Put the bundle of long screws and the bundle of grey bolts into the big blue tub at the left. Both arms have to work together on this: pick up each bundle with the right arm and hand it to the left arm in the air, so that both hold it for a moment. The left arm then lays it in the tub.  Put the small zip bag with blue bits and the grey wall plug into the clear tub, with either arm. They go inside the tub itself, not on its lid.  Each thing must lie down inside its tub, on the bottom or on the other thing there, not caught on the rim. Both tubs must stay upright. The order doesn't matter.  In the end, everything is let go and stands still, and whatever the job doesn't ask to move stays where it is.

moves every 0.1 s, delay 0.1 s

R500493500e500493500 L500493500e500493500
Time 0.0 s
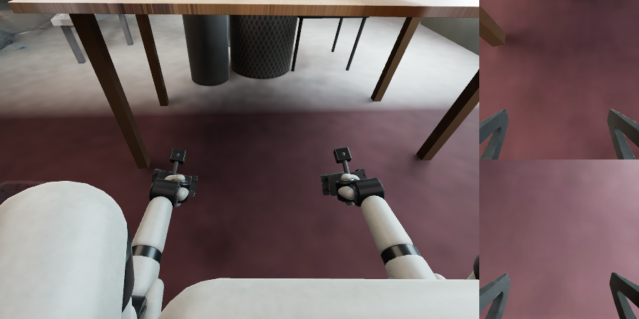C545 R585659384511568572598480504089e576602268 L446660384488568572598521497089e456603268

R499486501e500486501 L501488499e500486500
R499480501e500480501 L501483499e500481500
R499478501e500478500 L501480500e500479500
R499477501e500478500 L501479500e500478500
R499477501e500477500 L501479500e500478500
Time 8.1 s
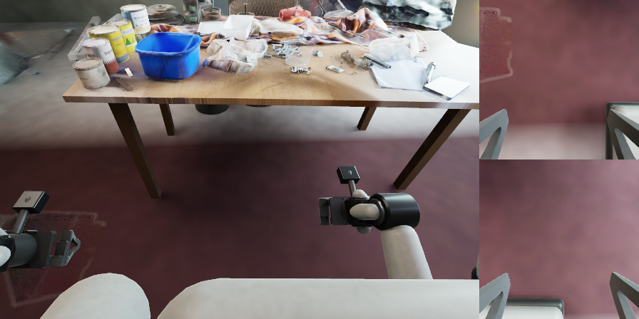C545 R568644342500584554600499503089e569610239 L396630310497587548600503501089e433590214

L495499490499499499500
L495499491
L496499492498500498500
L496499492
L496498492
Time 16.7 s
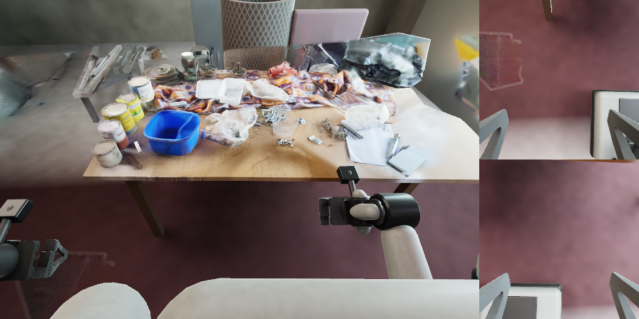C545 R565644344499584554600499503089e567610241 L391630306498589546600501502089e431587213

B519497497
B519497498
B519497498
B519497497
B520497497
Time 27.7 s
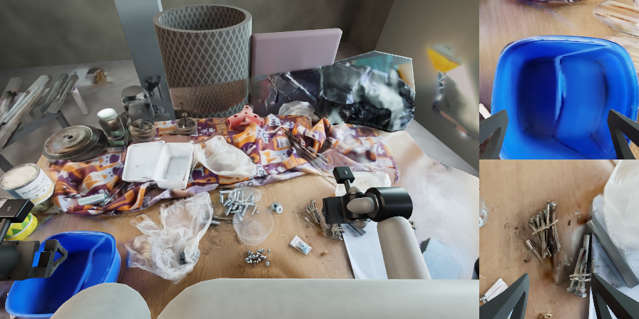C546 R564652344495588547600502507051e568612245 L391632304498589546600501503089e430590210

R492514514493494502500
R495507508496496502500
R495506507496496502500
R496507507496496502500
R495507507496497501500
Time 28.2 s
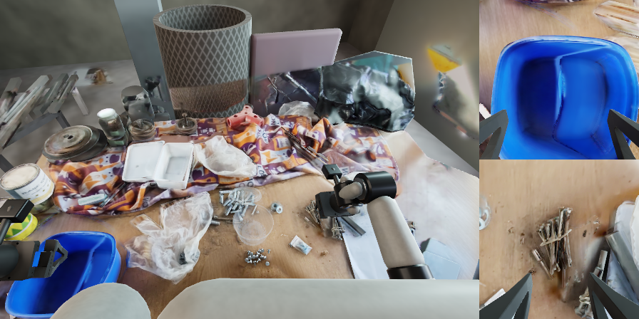C546 R561659350489592537599506514049e572609256 L391632304498589546600501503089e430590210

R495505506497497501500
R495505505497497501500e508492512
R495504505498498502500
R499503506498498500500
R498504506498498500500
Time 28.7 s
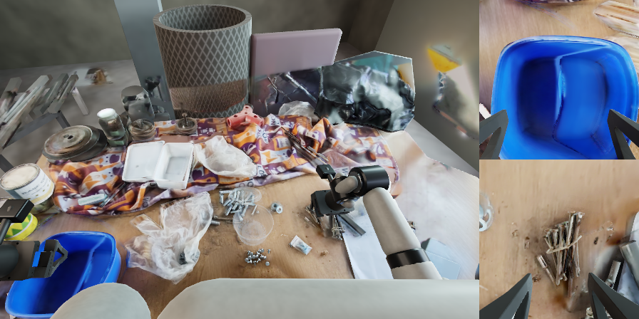C546 R559662352486594531598509518049e575607261 L391632304498589546600501503089e430590210

R498502504
R498499503
R498499501
R498499501
R498499501
R498499501
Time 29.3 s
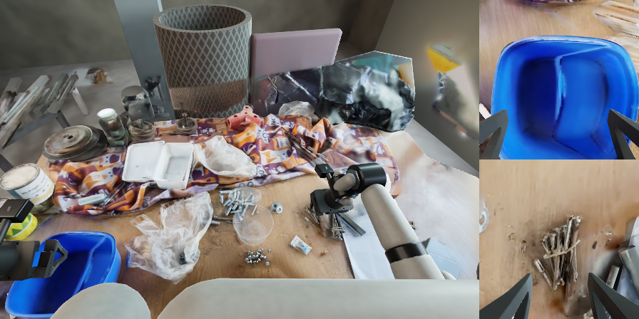C546 R559663353486595529598509519049e575606264 L391632304498589546600501503089e430590210

hold
hold
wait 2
R500502499499496501500
R501505498499493502500
R503505498499494501500
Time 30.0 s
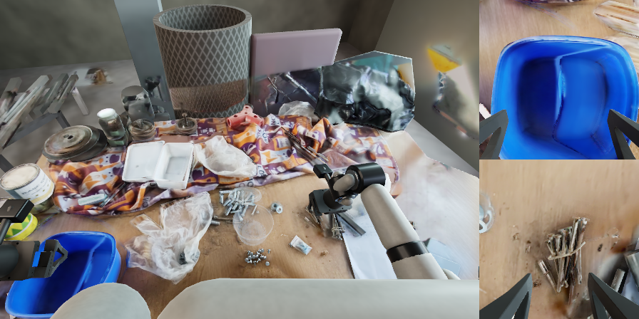C546 R558664353483594528597511523049e577605264 L391632304498589546600501503089e430590210

R503505498500495501500
R500505498500495502500
R501505498499496501500
R501505499
R499505501e506494503
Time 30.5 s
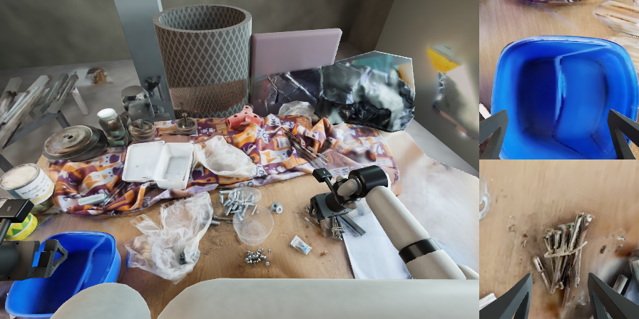C546 R559667352479594526594513530049e583601265 L391632304498589546600501503089e430590210

R500505500e505495502
R503505500
R503504502
R502505501
R501505500
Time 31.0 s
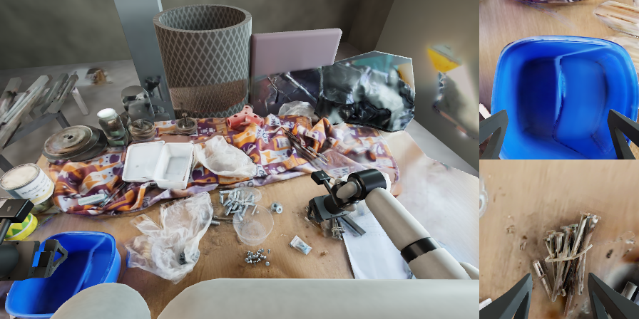C546 R558670352477594525594514531049e584600266 L391632304498589546600501503089e430590210

R501505501
R501506501
R502505501
R501505501
R500504501
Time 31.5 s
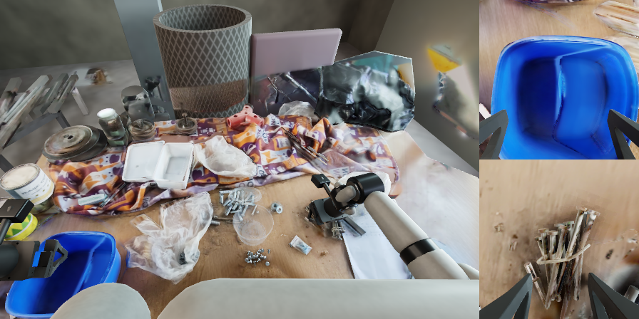C546 R559674352478594525594513531049e584600266 L391632304498589546600501503089e430590210

R500506501
R500507500
R500500500
R500500500
R502499500
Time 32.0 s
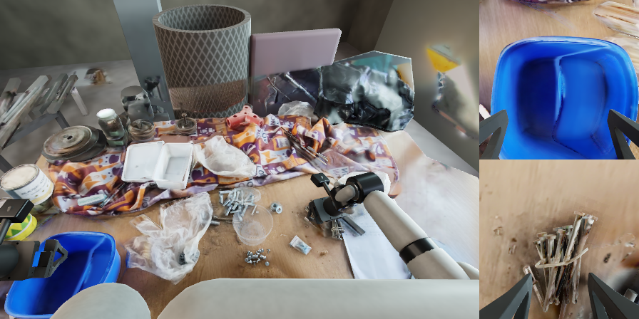C546 R559674352478594526594513531049e584600266 L391632304498589546600501503089e430590210

R502499500
R501497500
R501496500
R501497500500500500493
R500498499500500500493
R501498499500500500486
R500498500500501500486
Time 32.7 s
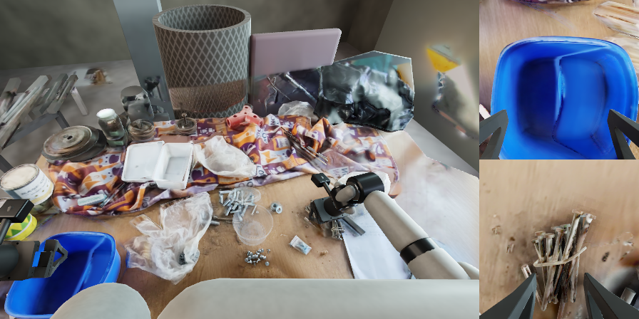C546 R559673352479594526594513531040e584600266 L391632304498589546600501503089e430590210

R500498500500501500486
R499498500500500500493
R501499500500500500493
R500499500500500500493
hold
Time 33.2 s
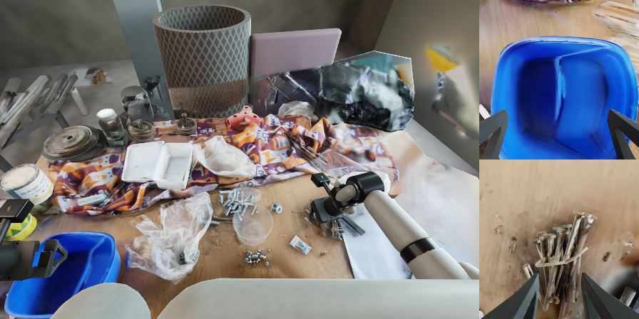C546 R559673352478594526594513531037e584600266 L391632304498589546600501503089e430590210

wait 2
R500484500
R500469500500501501490
R502473503
R501475502501502502490 L509498504501500495477
R496471497500502505490 L518497508502500490477
R494465499502502507490 L522497511502501488487
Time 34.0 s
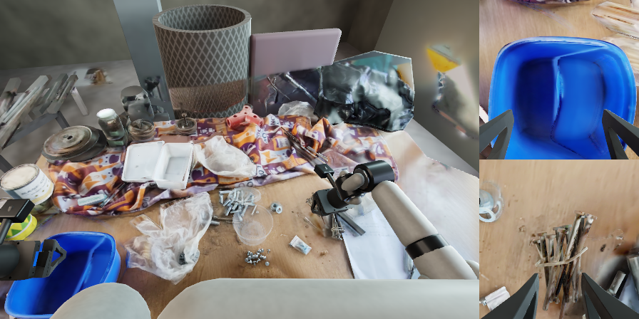C546 R558661352475593526594517530037e585600265 L392632304501589546600498502072e430590211

R484473497501501510490e502500497 L526497514503501486500
R473480494499500514490e499501497 L531496515504502483500
R477489493498499511490 L524497512503501487500
R477490494499499511490 L523497512503501487500
R470489493499499515490 L529496514503501483500
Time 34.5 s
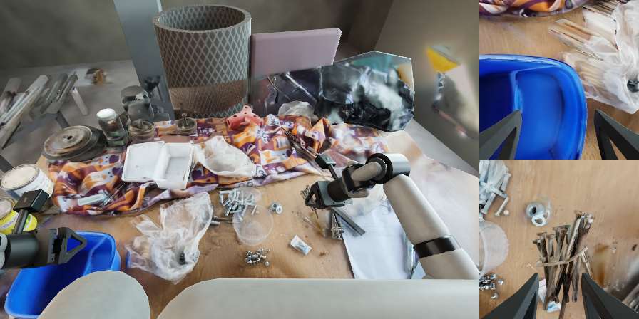C546 R549650350459587526590534529037e585601263 L405631310522584550597476499065e430593215

R472491494499499513490 L523496511503501486500
R474493493498499513490 L522496512503501487500
R469489493498499515490e500500498 L528496514503501484500
R474490494499499513490e504498499 L525496512503501487500
R477494495499499511490 L523495513504501487500
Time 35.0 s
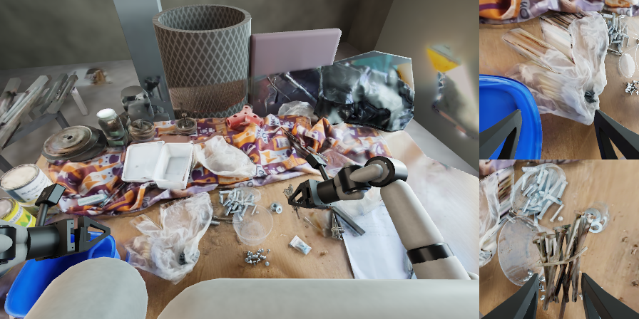C546 R534644346437574523577556530037e582604261 L417630316542574552588453496065e431596220

R474494494498499513490 L529496514504501483500
R475492495499499512490 L525496512503501486500
R472492494499500513490e501500497 L522494512503501487500e501503508
R467490493498499516490e502499497 L528494514503501484500e501504509
R475494493498499511490 L522498511502501488500
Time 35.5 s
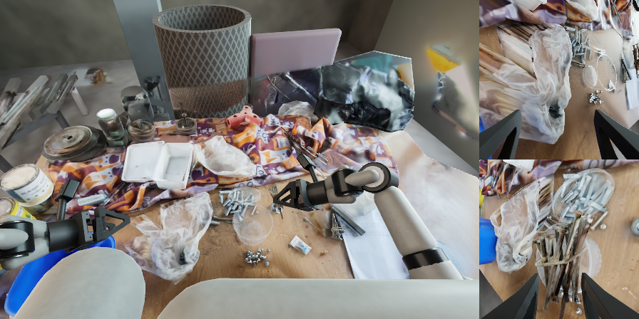C546 R521640344423560521563571530037e581604260 L430629322560559554574433491065e434600225

R478494495499500511490 L520496513503501488500
R469490494499499516490 L526495515504501485500
R473491494498499514490e498500499 L523495513503501487500
R472491493498499513490e497500499 L522493513504500487500
R470490494498499514490 L527493515504501484500e504504508
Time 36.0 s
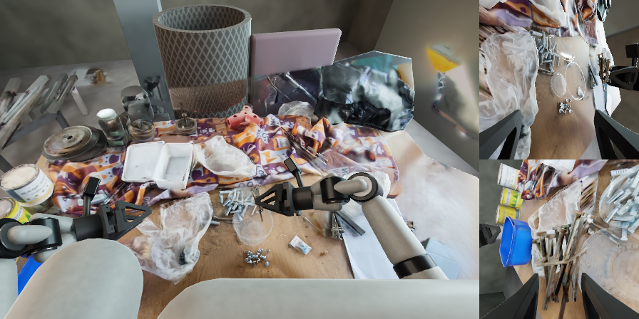C546 R508637341411543518546584529037e579606259 L441628327571543555558420487065e437603229

R475492494499499512490 L525495512503502486500e500501505
R473491494499499513490 L519497512502500488500
R469489493498499516490 L522495515503500486500
R473492494498499513490 L523494513504501487500e503502506
R475493494499500512490 L519494512504501488500e500500505
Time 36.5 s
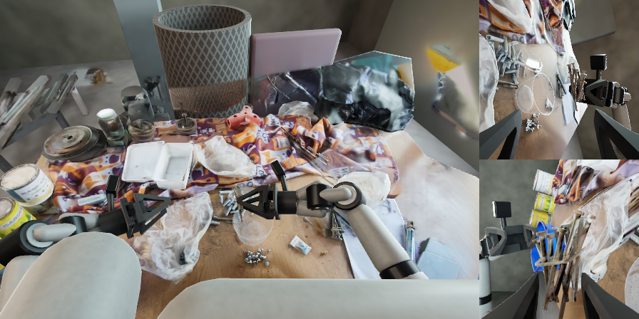C546 R495632337403522515525593528037e575607258 L455626333581520555535408482065e440606233

R475492496499500512490 L519496511502501489500
R474492494499499512490 L522498511502501488500
R485497497499499506490 L512495508503500492500
R488498498500500505490 L509495507502500494500e497498503
R487496497500500506490 L510496507502500493500e496498503
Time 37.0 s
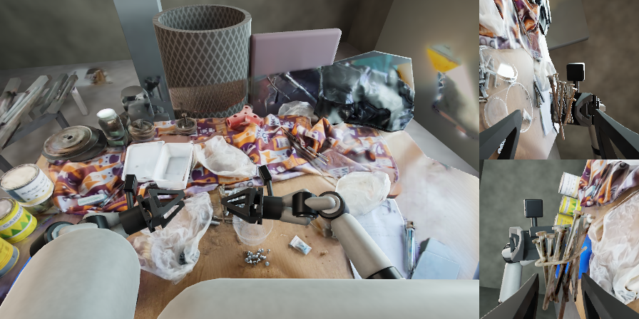C546 R486629335401506514509596526037e570609257 L463625337584504554519404478065e441607236

R485495497500499506490 L511498506501501494500
R488498498500499505490 L507498505501500496500
R490498498500500504490 L507496505502501496500
R491497498500500504490 L507496505502500495500
R491497499500500503490 L506497505501500495500
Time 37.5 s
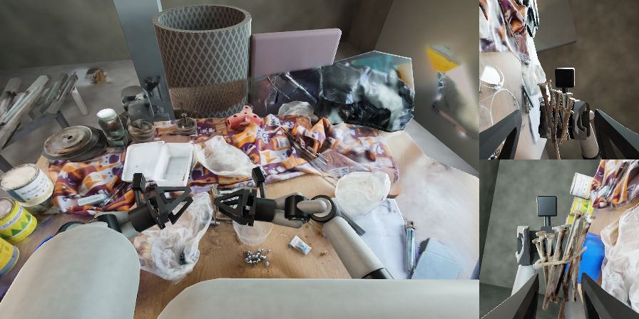C546 R481627334401497513501597525037e568610257 L467624340584497553511404476065e441607237

R491498498500500504490 L506497505501500496500
R492499498 L506496504501500496500
R495501498 L503496503
R497501499 L501498501e496497500
R498501500 L501498501e495497500
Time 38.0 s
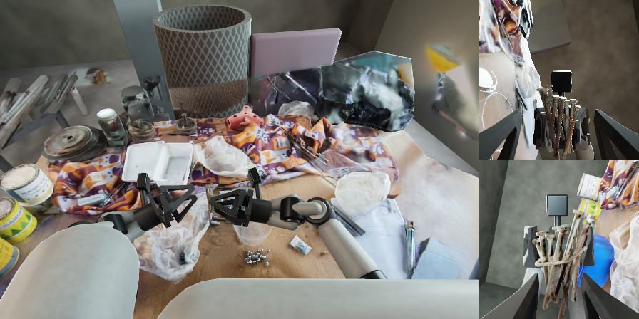C546 R478626333401493513496597525037e567610257 L469624341584492554507403475065e442608238

R498501500
R498501500
hold
hold
hold
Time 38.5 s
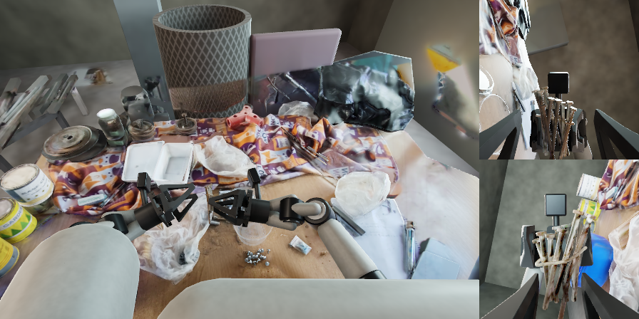C546 R478627334401493513497597525037e566610257 L469623341584491553506403475065e442607238

hold
L508499502
L516500503500501501500
L518498503
L513496503
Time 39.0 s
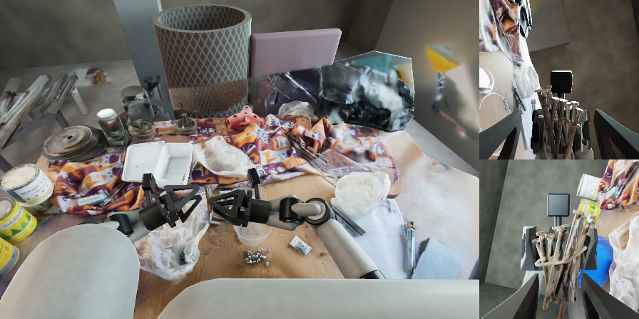C546 R478627334401493513497597525037e566610257 L473625341585492553506403476065e442608238

L509497503
L510498503
L510498503
L509498503
L508498503
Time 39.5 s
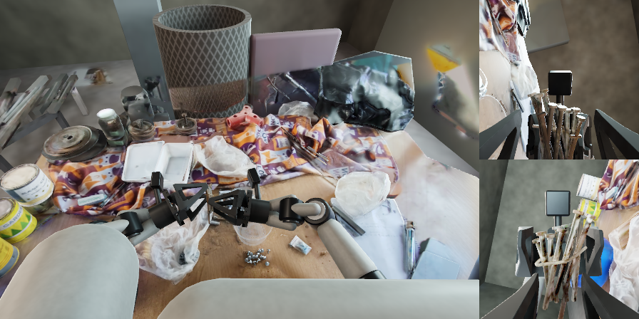C546 R478627334401493513497597525037e566610257 L478624342585492553506403476065e445609239

L508498502
L507498502
L504498502501500500493
L502498501501500500493
L501498501501500500486
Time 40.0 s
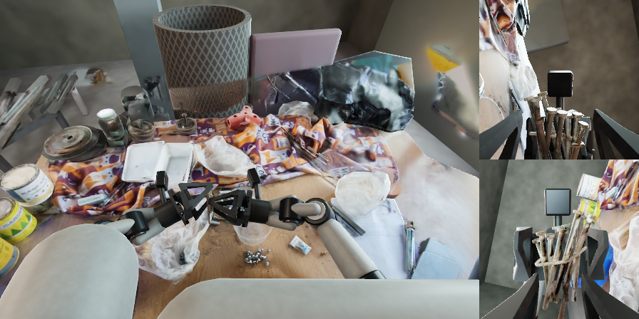C546 R478627333401493513497597525037e566610257 L480624343585492553506403476060e446610239

L500498501501500500486
L500498501501500500486
L501497500501500500486
L501497500501500500493
L500498500500500500493
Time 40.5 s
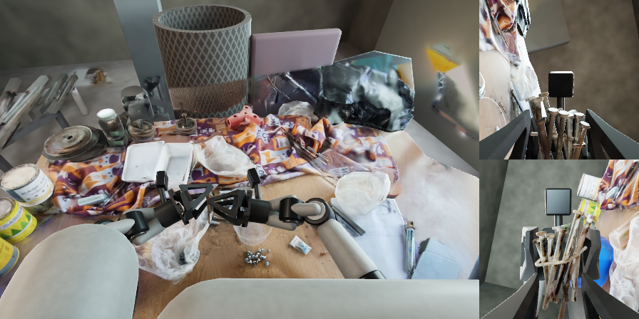C546 R478627333401493513496597525037e566610257 L480625343585492553506403475049e446610239

L500498500500500500493
L500498500
L501498500
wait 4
R500499500500500500518
R500499500500500500518
R500499500500500500514
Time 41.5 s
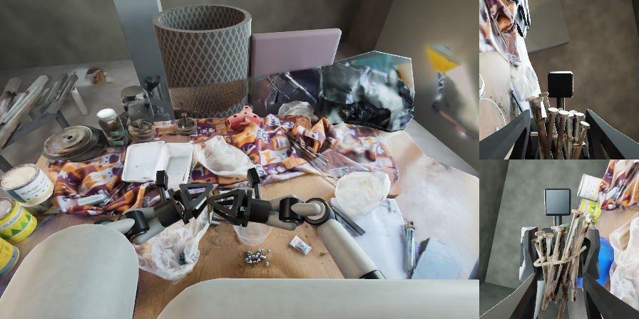C546 R478627334401493513496597525047e566610257 L480624343584492553506403475049e447610239

hold
hold
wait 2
R515500503 L487500497
R529500506 L475501494500500502490
R539504507499501494500 L465503489498500508490
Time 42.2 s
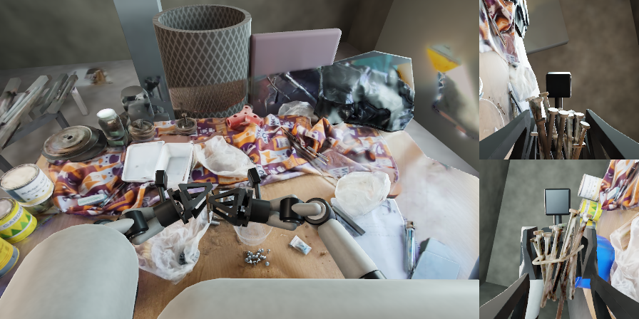C546 R480627334401492513496597525054e567610257 L478624343584491553506404474049e446609238

R539505506499502490500 L465505485496500513490
R525503503500502492500 L477503488497500511490
R525506502499502490500 L478505487497500512490
R530508502499503487500 L474506483496500514490
R526506503500503490500 L474505487496499513490
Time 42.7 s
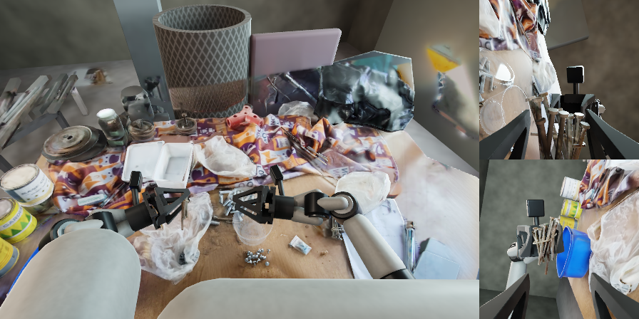C546 R495629336402507516511596524054e574608255 L463625338584509554524405478049e439605235

R524507501499503490500 L478506486496500513490
R527509500498503487500 L475506484496500514490e481484486
R525506502499503489500 L475506487497500513490e481484488
R524506502499502489500 L477506487496500513490
R527507501499502488500 L472505485496500515490
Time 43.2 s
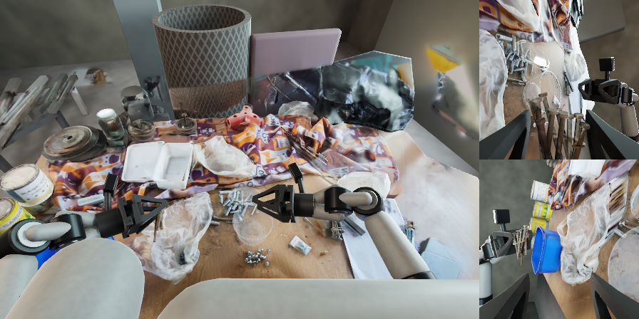C546 R507632338406525521530593522054e578607253 L451627332579530554544412484049e431600230

R525506502499503490500 L474505487497499513490
R524507501499503490500 L478506486496500512490
R527508500499503487500 L474507483495500515490e486483488
R525506502499503489500e515492499 L474506487496500514490e486483490
R524505502499502490500e517490501 L477505487496501513490
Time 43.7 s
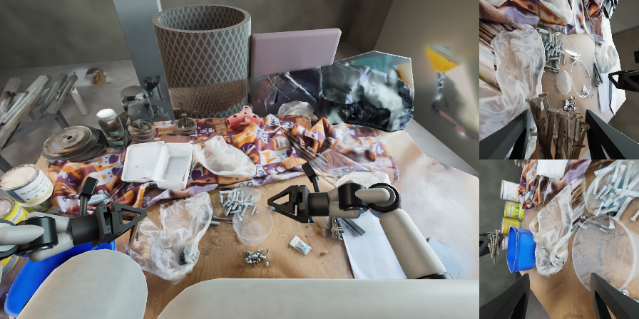C546 R519636338413543525548586518054e581606252 L437629325568550553564424490049e427595225

R528508502499503487500 L473505485496500515490
R523505503500502489500 L474504488497499513490
R524503502500502490500 L478505487497500512490
R529507502499503487500 L472507484496500515490
R525504503499503489500e516489501 L474504487496500513490
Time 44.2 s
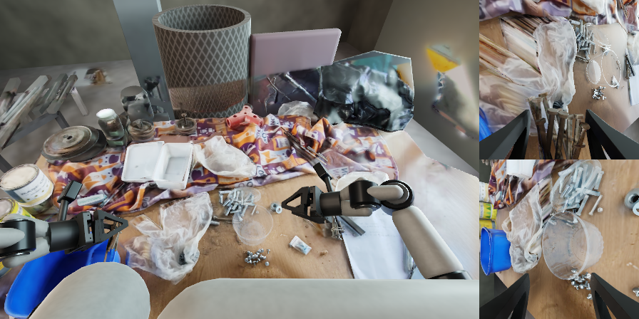C546 R531640339424559528564576514054e586604251 L425631320555566551579439494049e424590221

R523504501499502490500e519487502 L478505487496501512490
R529506503500503487500 L472505485496500514490
R525505503500503489500 L475503487497500512490
R525503504500503489500 L478505488497500512490
R531505504499504486500e559434519 L472508486496500516490e503498494
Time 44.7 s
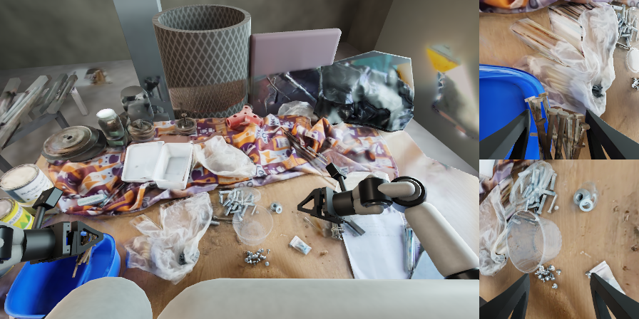C546 R543644339438572530577563510054e593598252 L413634313539579547590456498049e422586217

R525503504500503489500e556434520 L478506490497500512490e504502496
R538505503499503485500e547427525 L483509491497500511490
R545507508500505483500 L480515489496499515490
R537507505499504484500 L482527490495499518490
R535505511501504485500e506441532 L491535493496499516490
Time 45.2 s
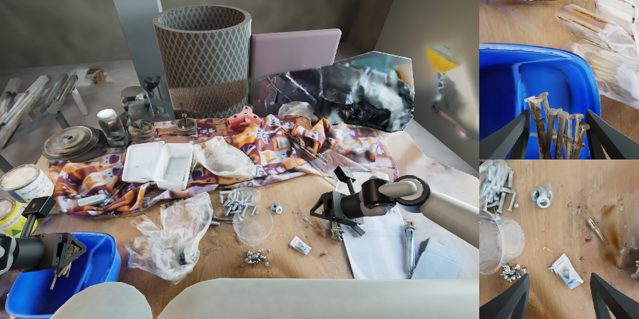C546 R554649339455584530589546505054e610573261 L401640309517589543598481502049e423586215

R527499512502503488500 L496529497497500512490e509513500
R524496518503503489500 L495526499498500509490e509513502
R520504513502504489500e487464529 L497528502499499507490
R518508508500503488500e483467530 L499528503500500506490
R514504516502503488500 L495530500500499504490
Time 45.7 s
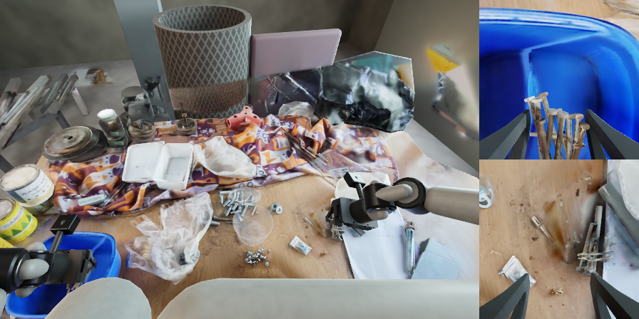C546 R567657337477593528597525499054e609553274 L401657307502593538600497502049e427591215

R513505523504504487500 L495532501
R509506515502502490500 L495522501
R506510515502502490500 L495516501e506509504
R508518513502503487500 L494514503e506509505
R506512509501501490500 L500511503501500500514
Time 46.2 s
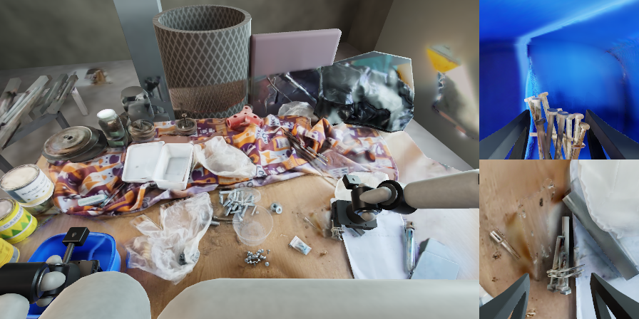C546 R574664341497595530600505493054e596546288 L399670307498593538600501503049e428594217

R492498511 L500503500500500500513
R494492510 L497497502500500502511
R502496504 L497498502
R502498502 L497498501
R502498502 L497498500
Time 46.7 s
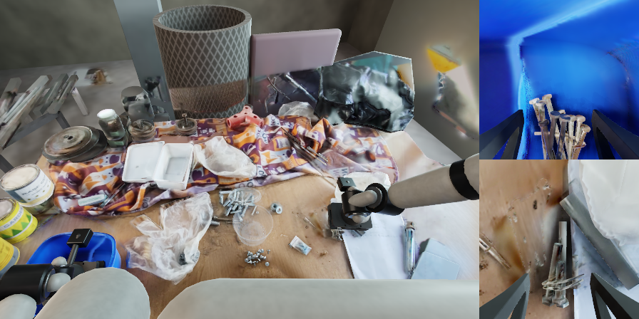C546 R573667343502595530600500494054e589546294 L400672307499593538600500503061e429595218

R502498502 L498499499
R502498501 L499489499
R501498501 L499478499
R501498501 L500466501
R500498502 L504466498
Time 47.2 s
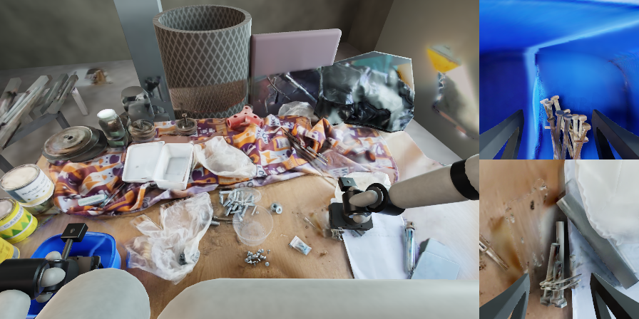C546 R573667343502595530600500493054e589546293 L397665308496592539600503504061e429594217

L504466498
L504468499
L504473499e500499497
L504485498e501501498
L502487499
